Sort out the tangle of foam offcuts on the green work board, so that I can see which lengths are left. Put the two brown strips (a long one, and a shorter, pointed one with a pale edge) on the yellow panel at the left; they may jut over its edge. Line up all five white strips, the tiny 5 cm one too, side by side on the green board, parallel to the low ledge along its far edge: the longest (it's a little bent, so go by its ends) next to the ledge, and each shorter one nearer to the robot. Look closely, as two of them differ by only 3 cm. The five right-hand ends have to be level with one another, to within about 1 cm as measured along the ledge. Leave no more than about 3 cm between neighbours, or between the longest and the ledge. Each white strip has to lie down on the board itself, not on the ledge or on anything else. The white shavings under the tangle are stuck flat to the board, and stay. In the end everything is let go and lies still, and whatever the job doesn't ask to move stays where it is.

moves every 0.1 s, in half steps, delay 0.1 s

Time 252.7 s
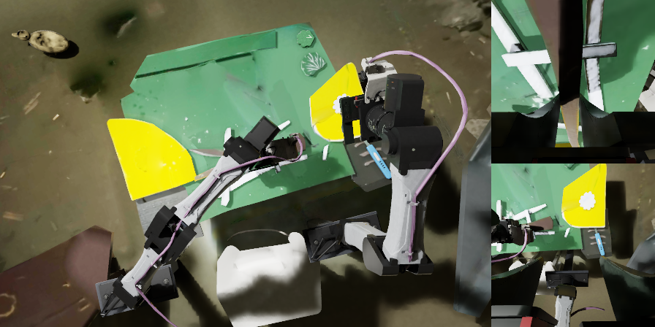C585 R561723293487588545597503523087 L502795277529596505523499403028

L498418501501494502500
L454402515503466503500
L406404526509438505500
L349424526508414512500
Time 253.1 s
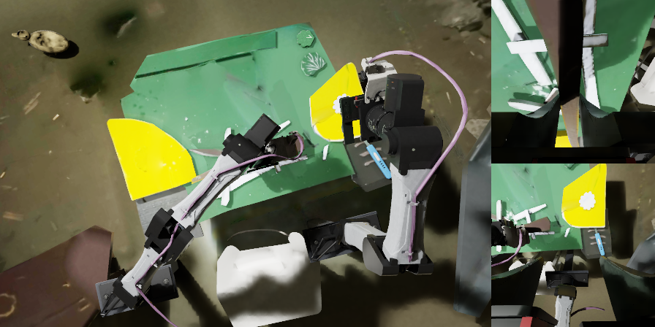C585 R561723293487588545597503523087 L498789276525597503528495404028

L322426530512400512500
L320434530519398509500
L321446523519398509500
L321454517521398508500
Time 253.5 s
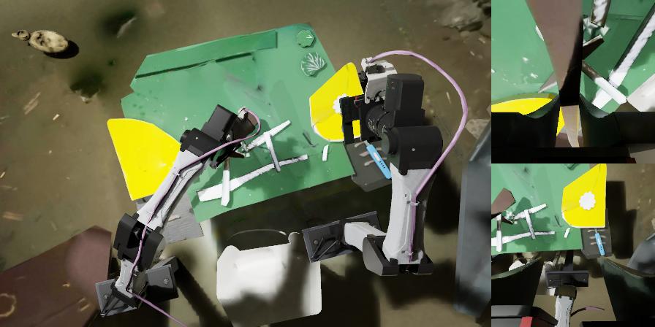C585 R561723293487588545597503523087 L471784280515598514569499428028

L321456517523398507500
L324458515527402505500
L329458515529404502500
L348470509529416500500
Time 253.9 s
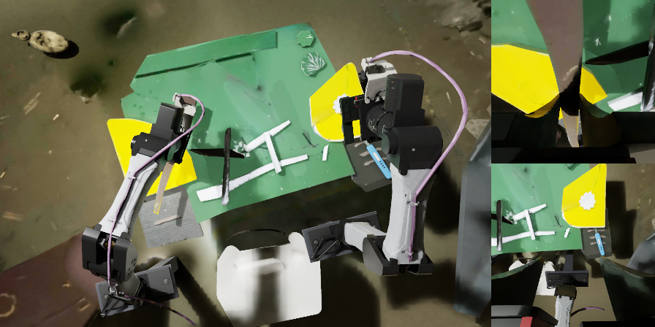C585 R561723293487588545597503523087 L442782283502597526596505472028

L366480505527424501500
L409502494516442497500
L444516488508454494500
L471518485504470494500
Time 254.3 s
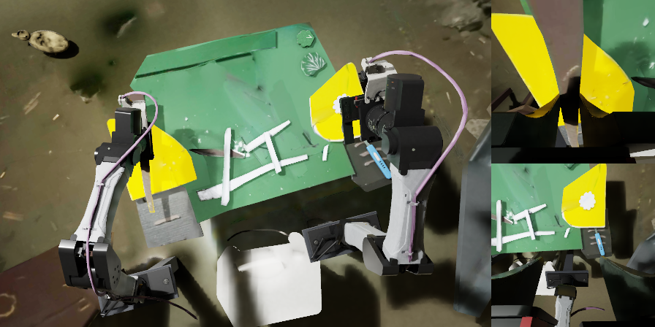C585 R561723293487588545597503523087 L423785284493594533600504508028

L483514488502482495500
L489508490503490497500
L490506493501494497500
L492504493501494497500
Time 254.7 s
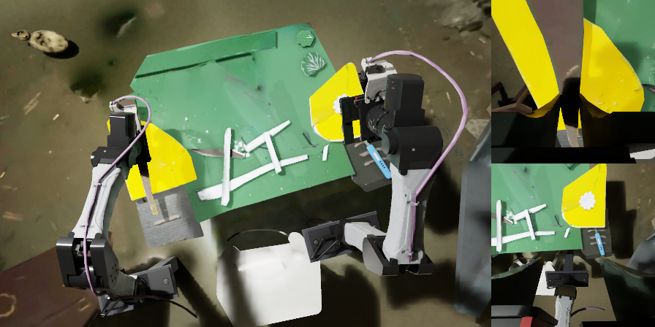C585 R561723293487588545597503523087 L420790281493595531599502517028

L494502496
L494504496
L494502496502496499500
L494500496
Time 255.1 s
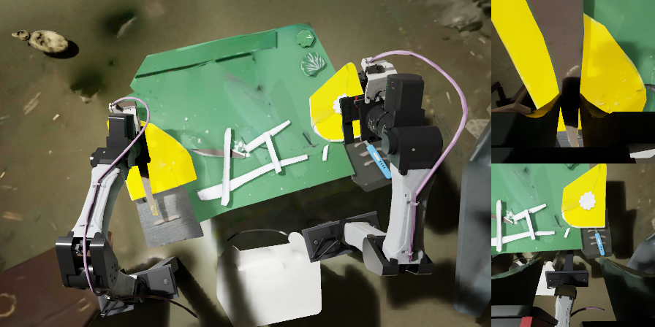C585 R561723293487588545597503523087 L420791281494595531599500517028

L494498496
L495496498
L496496500
L496496500
L493496499
L494496501
L494496501
L494496501
L493496499
L494496501
L495496498
L496496500
L496496500
L496496500
L496496500
L496496500
L495496498
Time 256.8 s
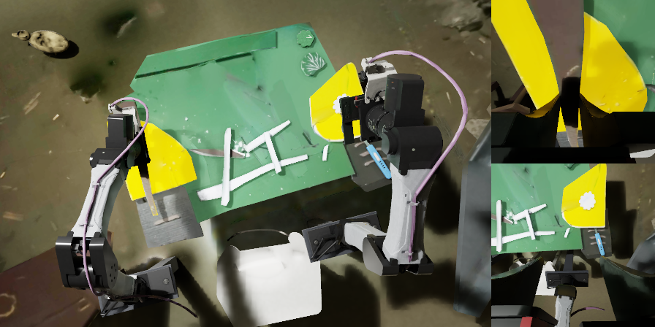C585 R561723293487589545597503523087 L420791281495595531598500518028

L496494500
L498494501
L498492501
L498492501
L498492501
L498492501
L498492501
L498498501500500500500
L497504499498500501500
L499506498
L499508498496500502500
L499508498
L499508498
L499508498496500502520
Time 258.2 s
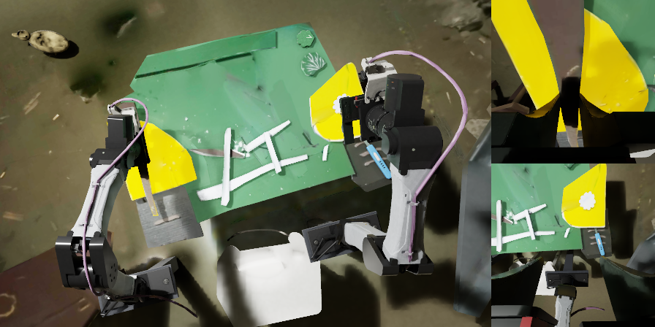C585 R561723293487589545597503523087 L419791280495595530598500518028

L499508498496500502520
L499508498496500502513
L499508498
L499508498
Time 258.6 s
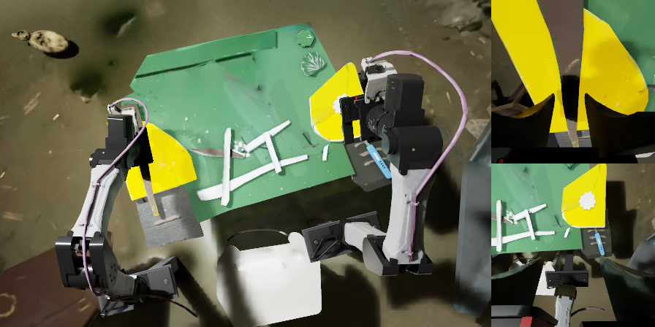C585 R561723293487589545597503523087 L419791280495595530598500518047

L499508498
R463524491498504501500 L500480504504500500500
R425548482496506500500 L499452512513500500500
R389566470494512501500 L499418518525500502500
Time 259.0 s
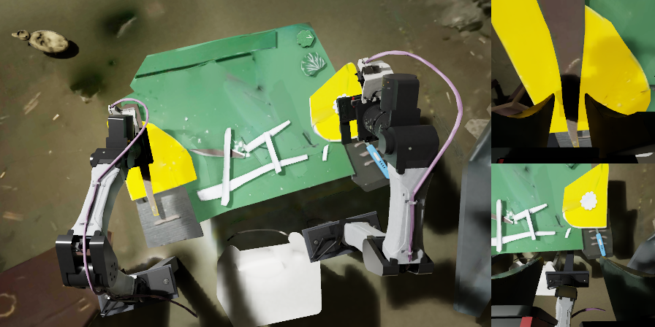C585 R557726292486589543597503524087 L419792280495596529598500518047

R379568463494520501500 L500384524536500501500
R379570463496528500489 L494346511531498501500
R381574467496532500489 L488330497522498501500
R380576470497534499481 L468330484521496502509
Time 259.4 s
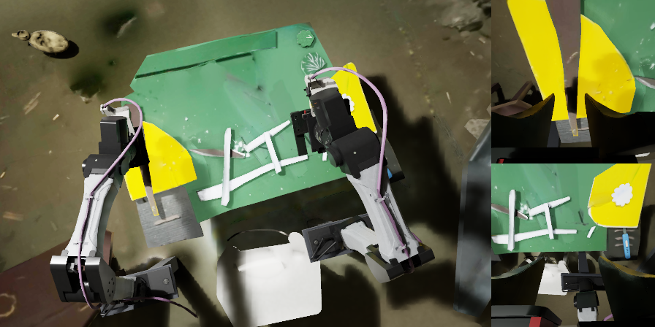C585 R532741285486592537597504525077 L419776278494593536598499519047

R377582473496534500487 L451332470521496503509
R376588476495534498480 L438344447520496504519
R375588477495532498487 L435352440520500504514
R372586476496532500481 L431360433520502504521
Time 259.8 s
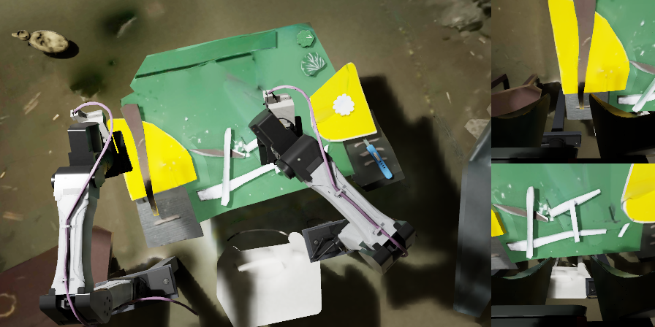C585 R509755279491594534599504516051 L409754269490592538597500526069

R372584476497530499488 L431366428520504504514
R374578481499528503493 L439376431518506505512
R372568486503528505500 L446382435518508505505
R399564492500524504500 L457398445517510503500
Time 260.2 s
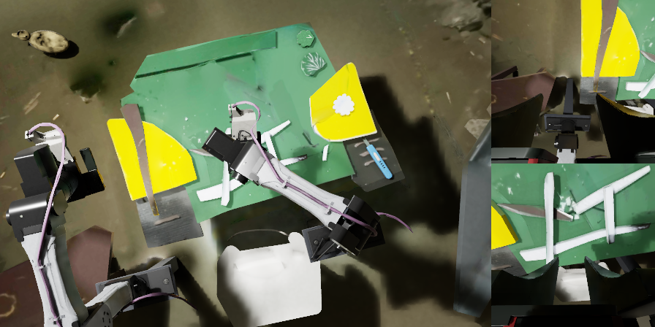C585 R492771274497596529600501508040 L397738257487591539595501530084

R421564495496522502500 L465410452517512503500
R456556500492518502500 L477426464515512504500
R475548503490514502500 L485436472515512504500
R486534502490508502500 L495454485512512503500
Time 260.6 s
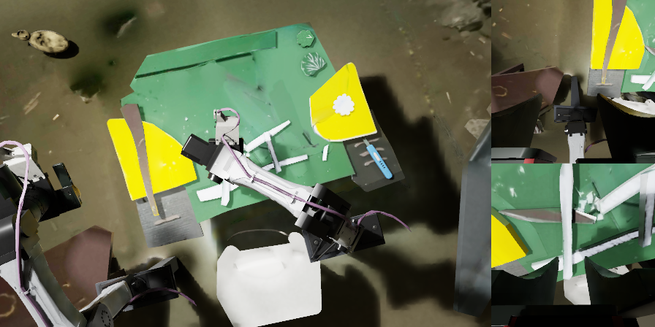C585 R482783272502597525600498500040 L390727249486590541595501531086

R495532503490506502500 L502468495512512501500
R499528503492504502500 L508476498509510500500
R504522505494504501500 L509480500509508500500
R506518504 L507480501509508500500
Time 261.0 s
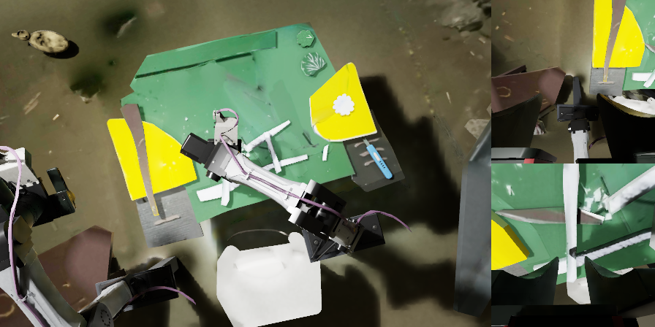C585 R481787271501598521600500498040 L389724248486589543596501529086

R503514503 L507482501509508500500
R502512504 L507482501509508500500
R503512505 L507482501509506500500
R503512505 L507482501509506500500
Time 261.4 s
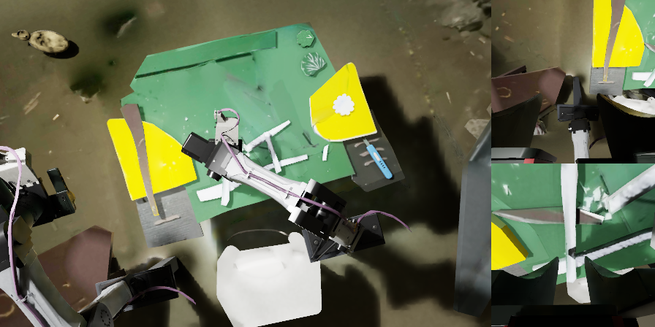C585 R481787271501598520600500498040 L389724248486589543596501529086

R503512505 L507482501509506500500
R503512505 L507482501509506500500
R503512505 L507482501509506500500
R503510503 L507482501509506500500
R501506502 L506482499509504500500
L504484498507504501500
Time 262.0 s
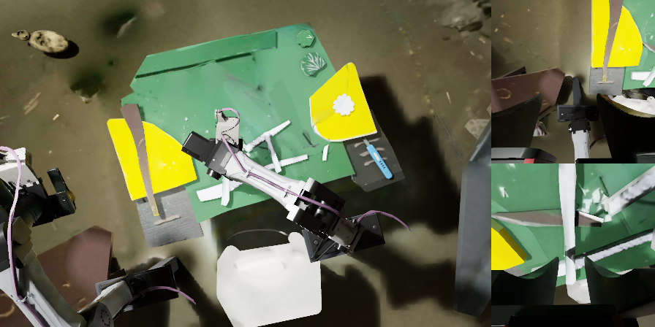C585 R482789272501598519600499497040 L389724248487589544596500527086

L504488498
L502492499
L502492499
L502492499
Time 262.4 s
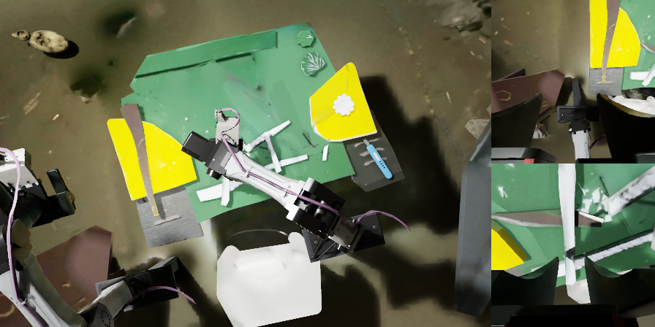C585 R482789272502598519600499497040 L389723248488588546597500526086

L502492499
L501494497
L501494497
L501496497
L501494497
L501496497
L502496499
L501496497
L501496497
L501496497
R498504501 L501496497
R498510501 L502496499
R500512500
R504516498
R505520496
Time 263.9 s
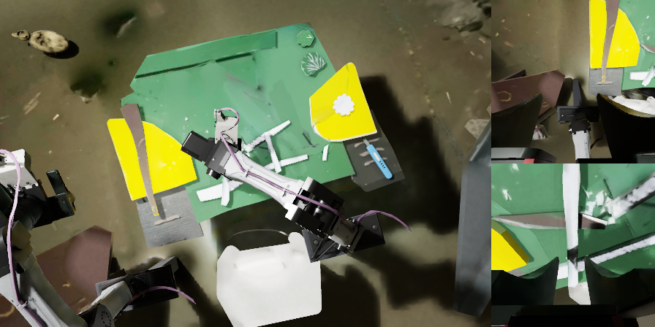C585 R481790272500598520600500497039 L390722248488588547597500526086

R508520494
R508522494
R508522494
R508520494
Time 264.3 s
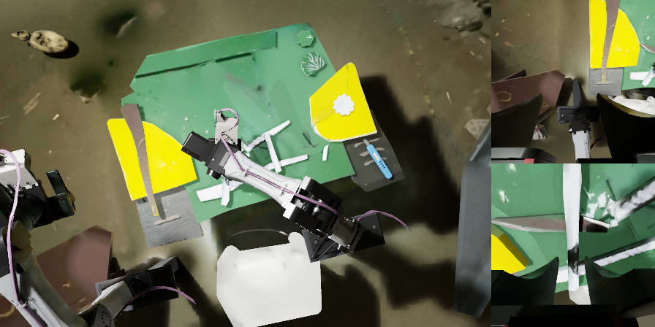C585 R480792272500598520600501497039 L390722248488588547597500526086

R508520494
R508520494
R508520494
R508520494
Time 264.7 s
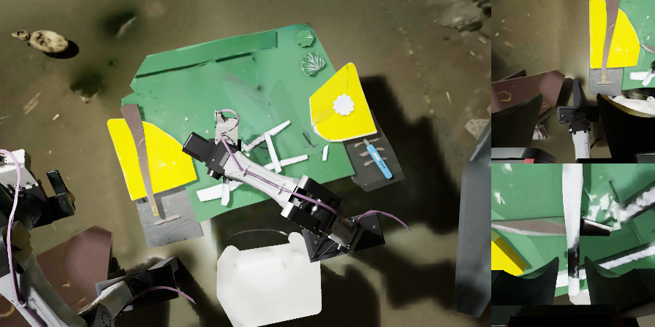C585 R481795272500598520600501497039 L390722248488588547597500526086

R508520494
R508522494
R508522494
R508522494
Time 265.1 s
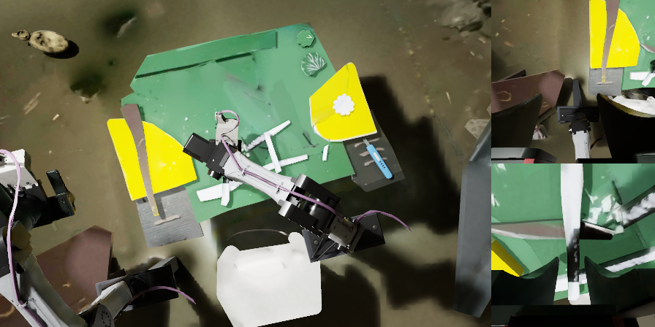C585 R480797272500598520600501497039 L390722248488588547597500526086

R508522494
R500500500500500500500
hold
R500498500
hold
R500496500
R502494499
R500494500
R500496500
R500500500
R500500500500500500495
R502498499500500500495
R500498500500500500492
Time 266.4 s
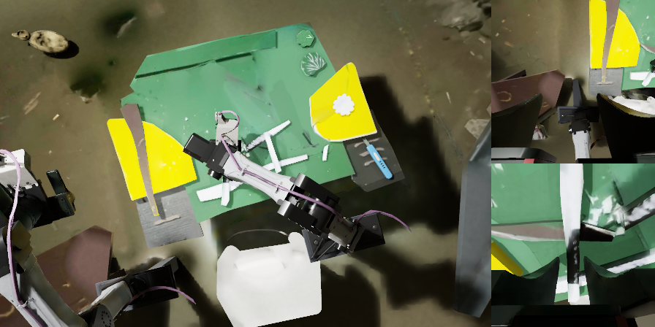C585 R481798272500598520600501497036 L389722248488588547597500526086

R500500500500500500492
R500500500500500500492
R500500500500500500492
R500498500500500500492
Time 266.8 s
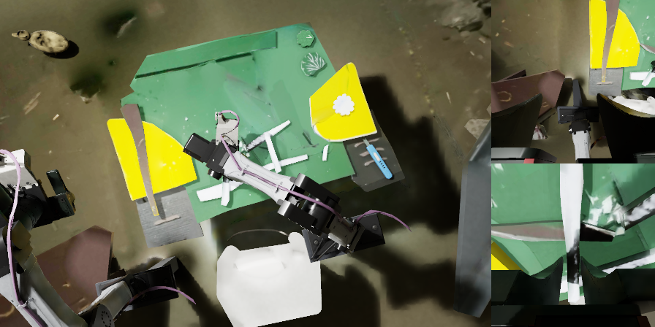C585 R481798272500598520600501497025 L389722248488588547597500526086

R500498500500500500492
R500500500500500500492
R500500500500500500492
R500498500500500500495
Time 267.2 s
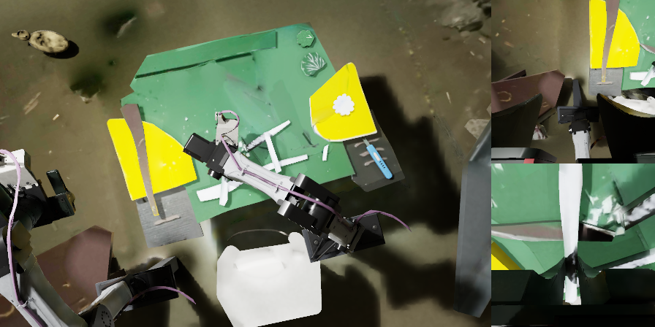C585 R481798272500598520600501497017 L389722248488588547597500526086

R500498500500500500495
R500498500500500500506
hold
hold
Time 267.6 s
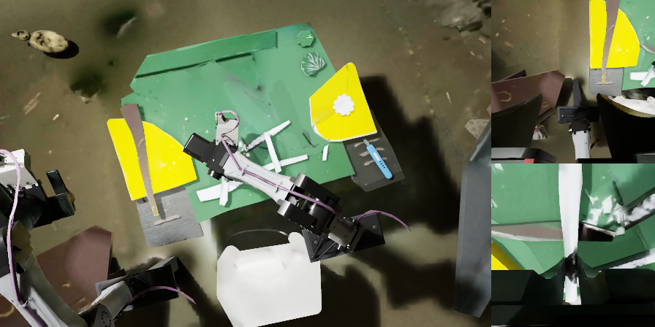C585 R481798272500598520600501497017 L389722248488588547597500526086

hold
R500462500
R500424500
R496394535505470502500
R489380571510442507500
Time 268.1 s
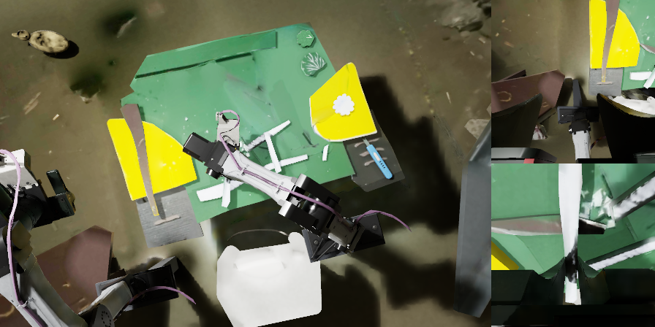C585 R482794272504598517600496498017 L389722248488588547597500526086

R497406614513410505500
R507440634514388498500
R518480639516374486500
R521504636517366479500
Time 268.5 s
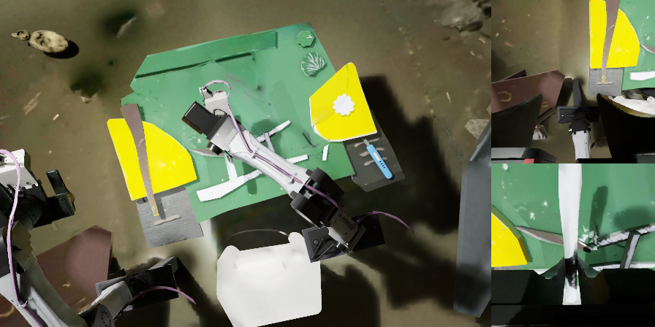C585 R482780294492597524592498539017 L389722248488588547597500526086

R519508637519362480500
R513500642525362482500
R508494646527362483500
R506494647531362481500
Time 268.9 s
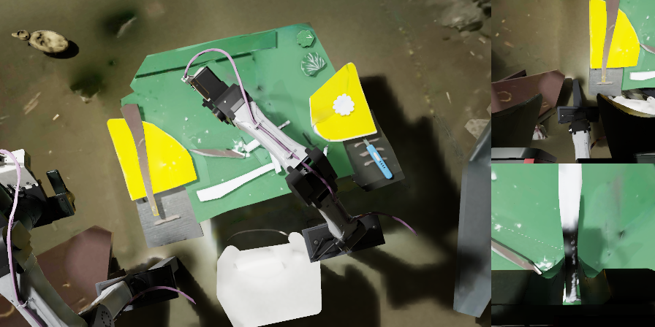C585 R486782314487596525559487580017 L389722248488588547597500526086

R505502634531370481500
R505508621529378482500
R502518590523398487500
R499528560515414491500
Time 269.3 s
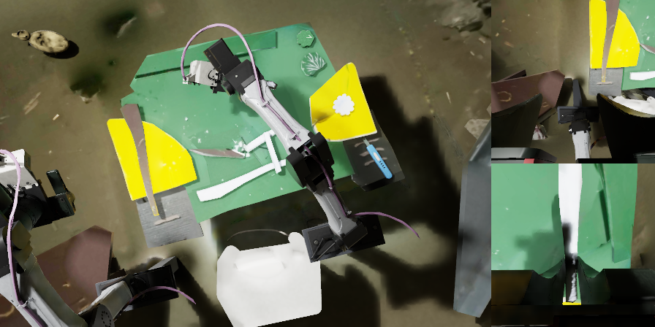C585 R490784336479594528505473596017 L389722248488588547597500526086

R496530529507440497500
R493532510500460500500
R497536497494474501500
R498538492491484500500
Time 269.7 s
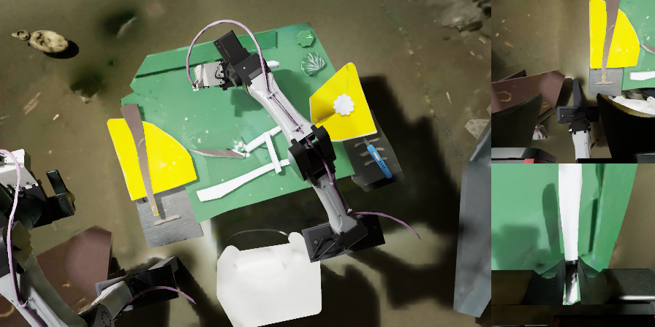C585 R491788343474593526480468593017 L389722248488588547597500526086

R498536492491488500500
R498530492494490501500
R497522493496492502500
R497518493496494502500
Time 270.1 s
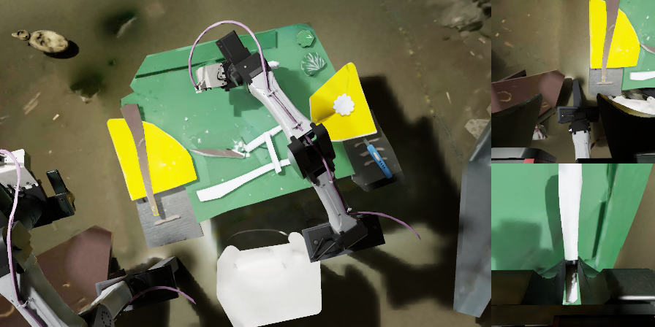C585 R491792343473594523476471593017 L389722248488588547597500526086

R498510492496494500500
R497506495496494502500
R497506495496494502500
R497506495496494502500
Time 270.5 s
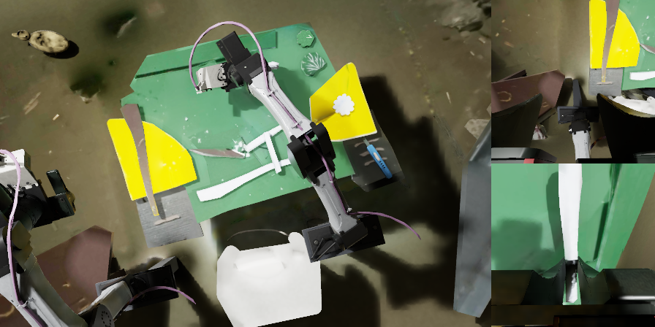C585 R491793343473594522476471593017 L389722248488588547597500526086

R497506493498494501500
R495506494498494501500
R497506493497494499500
R495506494498494501500
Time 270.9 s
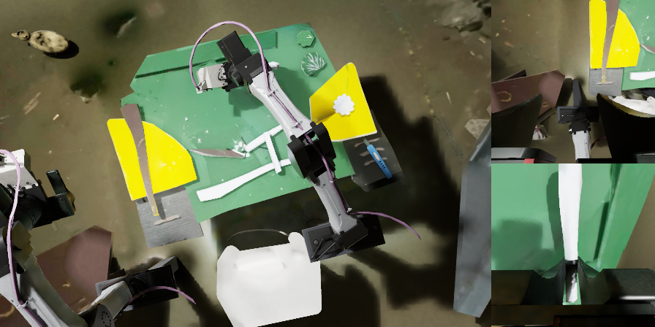C585 R491793343473594522476471593017 L389722248488588547597500526086

R495504494498494501500
R495506494
R495506494498494501500
R495506494498494501500
R495504494
R495506494498494501500
R495506494498494501500
R495506494498494501500
R495506494498494501500
R495506494498494501500
R497504493
R497502495
R497498497
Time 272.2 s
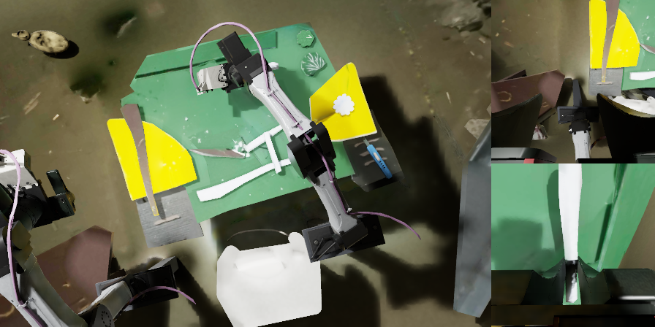C585 R491794342473594521474472593017 L389722248488588547597500526086

R497496499
R497496499
R497496499
R497496499
R499506498497500499500
R500518496497500497500
R500522496
R500524496495500498500
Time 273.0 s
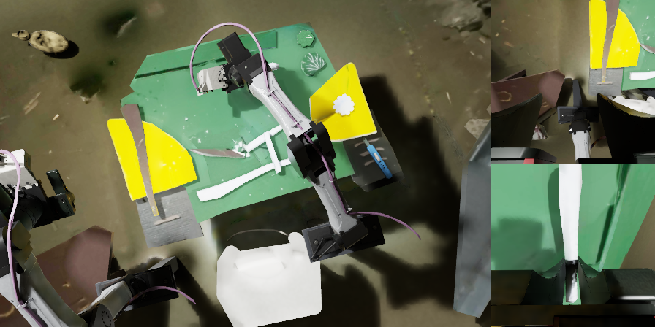C585 R491795342473594520474472593017 L389722248488587547597500526086

R500520496
R500516496
R499510498497500499514
R499506498499500498514
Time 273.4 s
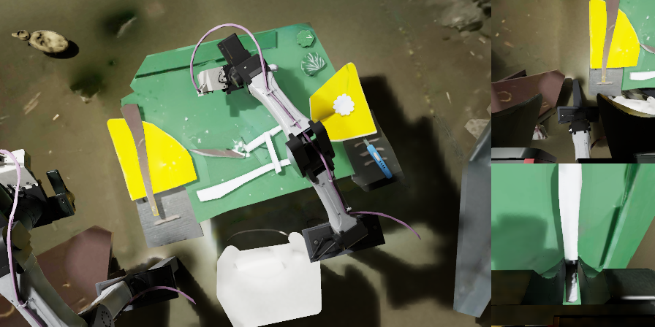C585 R491797342473594519474474593019 L389722248488587547597500526086

R499506498499500498509
R499506498
R501506497
R501506497
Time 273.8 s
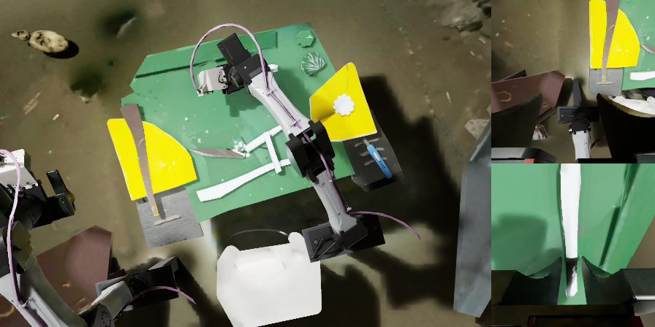C585 R491797342473594519474474593030 L389722248488587547597500526086

R498480501503500501500
R496456506506500504500
R493422510512500508500
R491390513518500511500
R503372483510526513500
R519362450499550512500
R535384409487578510500
R544414389482596508500
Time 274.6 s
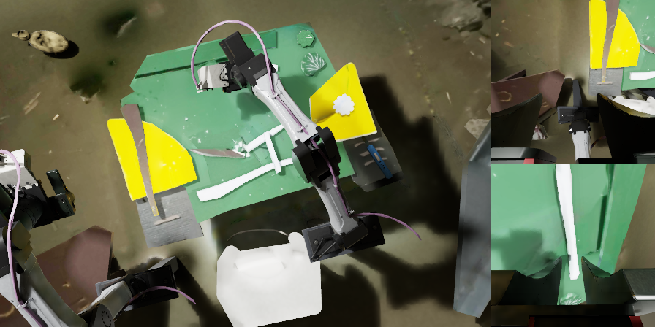C585 R495783336473594522491474596030 L389722248488587547597500526086

R544446372479604507500
R543460365479610507500
R544464367484614508507
R543462374490616507507
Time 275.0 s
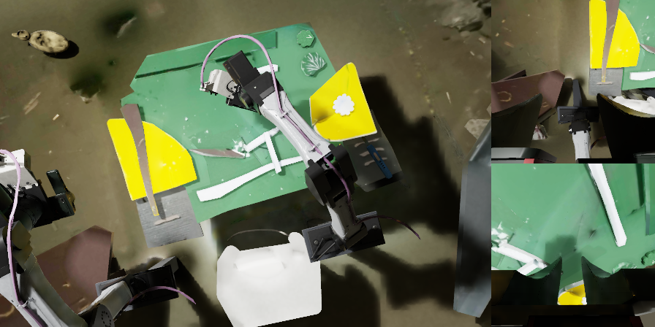C585 R503780313484597518539490592033 L389722248488587547597500526086

R541468380494614507505
R539476385498612505500
R536494406495604504500
R531508424493594503500
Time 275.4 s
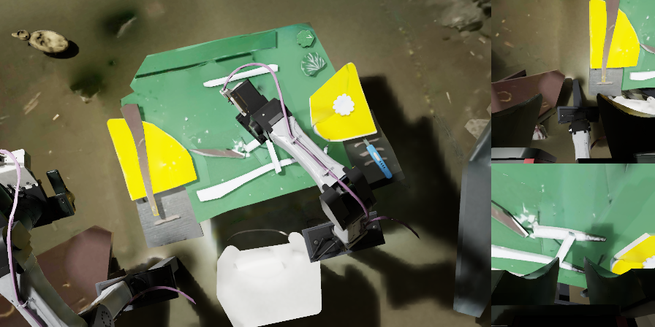C585 R510779295493598516575495565038 L389722248488587547597500526086

R521520455492570502500
R515524475492548502500
R507520492495530503500
R508520494495518503500
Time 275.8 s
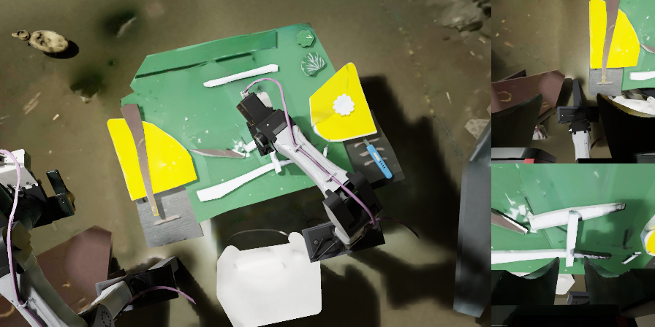C585 R514784286498599511592498539038 L389722248488587547597500526086

R508516498496512502500
R507514497496508500500
R504508498
R503506501
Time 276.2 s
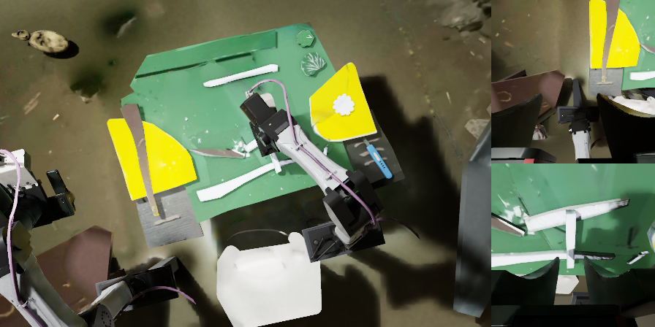C585 R514786285497600508594500535038 L389722248488587547597500526086

R503506503
R503504503
R503504503
R505504502
R505504502
R505504502
R503502503
R503502503
R503502503
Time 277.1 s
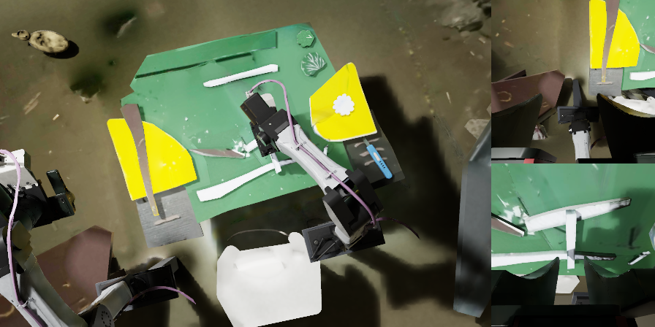C585 R514787285497600508594500535038 L389722248488587547597500526086

R503502503
R503502503
hold
hold
